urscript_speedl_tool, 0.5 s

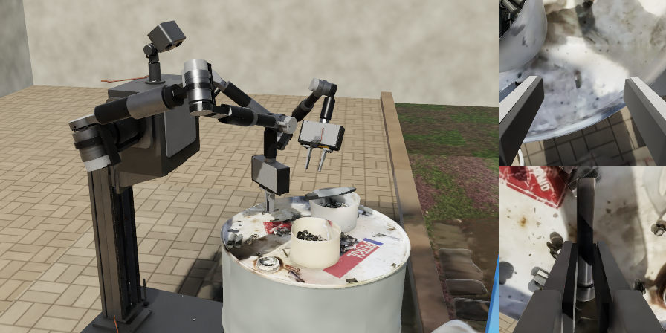R 64 751 1658, 0 100 0, 52 0 -85, 7. L 232 704 1924, -25 87 -43, -87 0 50, 44. Camera 856, 0 34 94, 100 0 0

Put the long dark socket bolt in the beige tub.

speedl(in_tool([0.059, 0.244, -0.064, 0.00, -0.01, 0.02]), a=5) # right
rq_move(255) # right
speedl(in_tool([0.000, 0.000, 0.000, 0.00, 0.00, 0.00]), a=5) # left
rq_move(123) # left
